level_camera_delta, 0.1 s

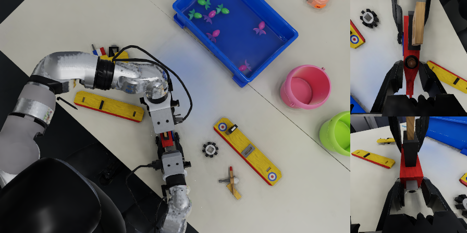R -15 865 43, -19 39 90, 98 0 21, 34. L -30 834 107, 9 92 -38, -98 1 -21, 28. Camera 905, 0 99 13, 100 0 0

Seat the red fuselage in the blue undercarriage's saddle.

R500500500500500500466 L500505498501499500472
